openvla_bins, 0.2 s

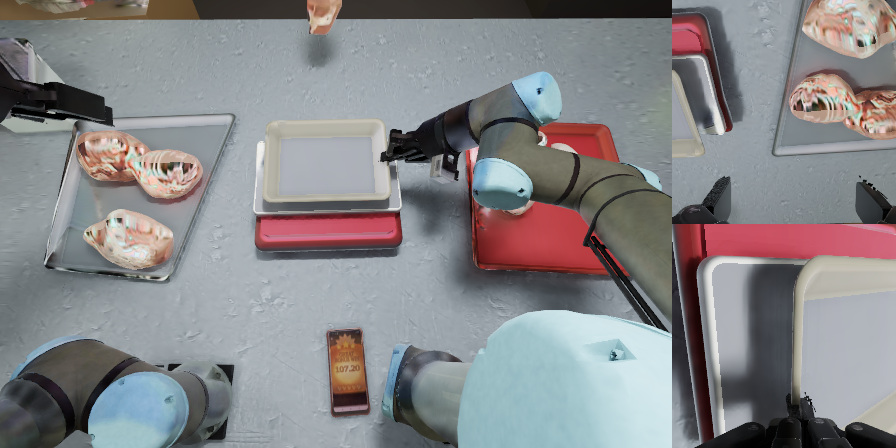R 110 -148 708, -59 10 80, -80 -21 -57, 3. L -344 -143 428, 2 -11 99, -100 -4 2, 87. Camera 767, -1 -39 -92

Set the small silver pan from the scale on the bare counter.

128 127 127 128 128 128 0 128 128 128 128 128 128 255
